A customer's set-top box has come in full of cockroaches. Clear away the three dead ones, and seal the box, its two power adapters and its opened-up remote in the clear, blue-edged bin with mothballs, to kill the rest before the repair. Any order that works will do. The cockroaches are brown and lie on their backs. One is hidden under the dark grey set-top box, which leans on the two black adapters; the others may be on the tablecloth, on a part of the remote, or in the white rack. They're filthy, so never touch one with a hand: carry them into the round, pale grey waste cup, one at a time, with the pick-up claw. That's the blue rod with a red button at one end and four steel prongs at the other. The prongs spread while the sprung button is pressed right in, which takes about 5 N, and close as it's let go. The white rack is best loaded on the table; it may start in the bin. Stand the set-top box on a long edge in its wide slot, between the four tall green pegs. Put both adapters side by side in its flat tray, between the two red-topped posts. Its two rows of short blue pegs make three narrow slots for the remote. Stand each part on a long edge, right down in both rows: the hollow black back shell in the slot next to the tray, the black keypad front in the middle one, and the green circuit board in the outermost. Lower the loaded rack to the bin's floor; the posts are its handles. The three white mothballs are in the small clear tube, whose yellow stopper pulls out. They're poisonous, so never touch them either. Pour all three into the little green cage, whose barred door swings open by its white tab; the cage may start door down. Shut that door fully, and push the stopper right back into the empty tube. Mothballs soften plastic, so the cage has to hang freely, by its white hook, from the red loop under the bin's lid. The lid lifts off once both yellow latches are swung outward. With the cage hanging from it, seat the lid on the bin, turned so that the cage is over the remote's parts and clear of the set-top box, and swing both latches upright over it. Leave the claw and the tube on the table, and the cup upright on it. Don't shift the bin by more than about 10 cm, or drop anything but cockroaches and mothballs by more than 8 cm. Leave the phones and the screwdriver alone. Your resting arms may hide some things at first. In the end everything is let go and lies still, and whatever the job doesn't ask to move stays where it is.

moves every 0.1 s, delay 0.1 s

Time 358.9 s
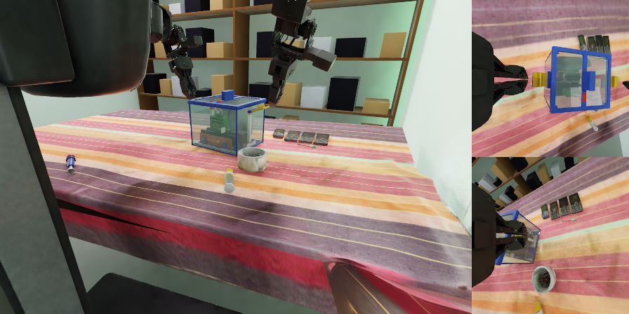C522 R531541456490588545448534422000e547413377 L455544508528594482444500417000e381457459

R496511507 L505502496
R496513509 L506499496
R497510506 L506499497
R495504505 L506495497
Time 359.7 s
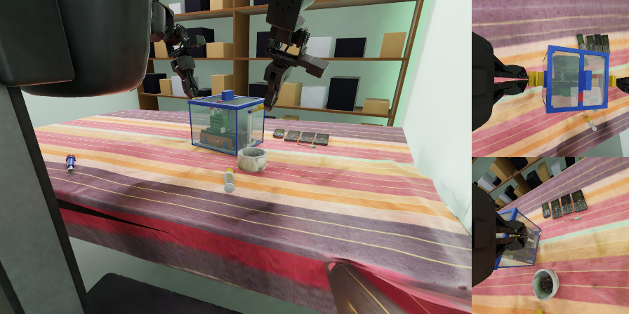C522 R528544460490589545447534422000e546415382 L457543506528594482444500417000e381456459

R494489504 L509490495
R493490506 L510490494
R492490506 L510491494
R490490507 L511492493
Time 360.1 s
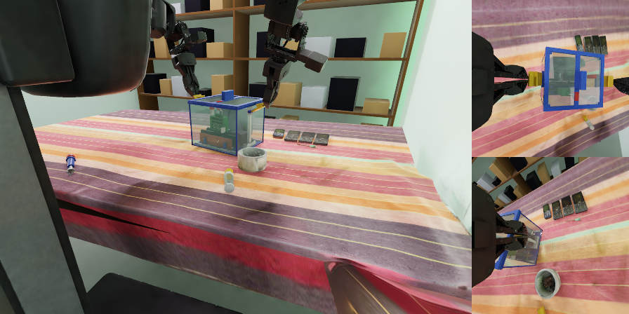C522 R527541460490589545447534422000e545413381 L459539505527594482445500417000e381455459

R490490507 L511493493
R490491507 L512493492
R490493506 L512493493
R490493507 L514494492
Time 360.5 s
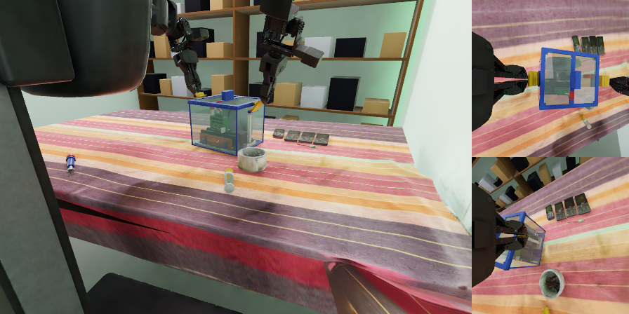C522 R525538462490589545447534422000e543411382 L461537503527594482445500417000e382453459

R490494507 L515495491
R489495508 L516496490
R487496509 L516496490
R487497509 L509497495
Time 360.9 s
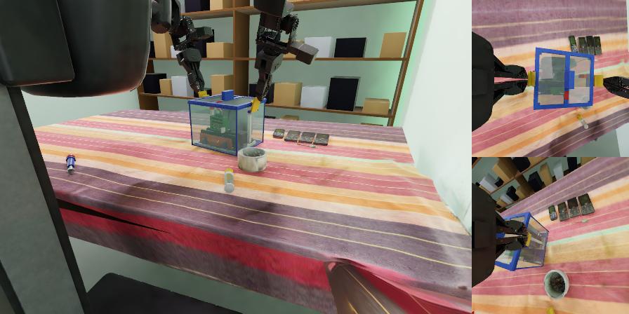C522 R521536465490589545447534422000e542410384 L465536501527594482445500417000e384453459

R487497509 L501497500
R495498504 L496498504
R501499500 L494499505
R502499499 L495493505
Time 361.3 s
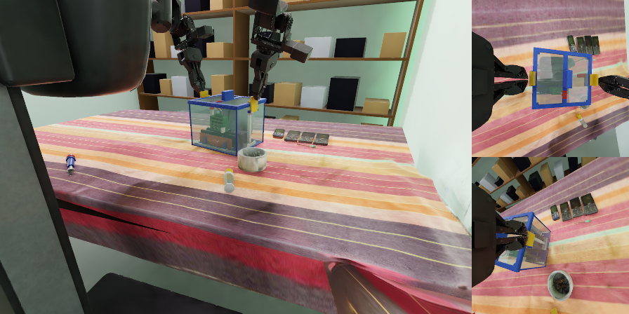C522 R518536466490589545448534422000e540410386 L465536501528594481444500417000e384452459

R502499498 L497488503
R502500498 L499486503
R502500498 L499487502
R502500499 L499487502
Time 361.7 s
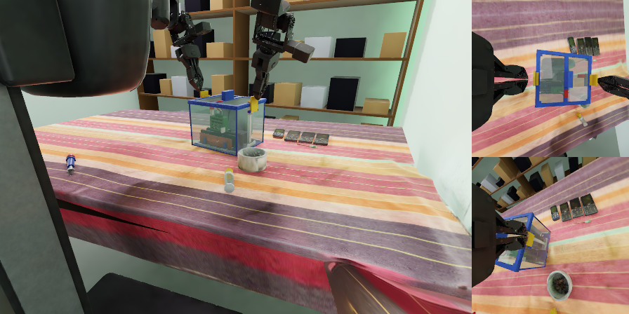C522 R519535466490588545448534422000e541410385 L464532502528594481444500417000e382451459

R501500499 L499488501
R501499499 L500491501
R501496499 L501495500
R501494499 L502497500
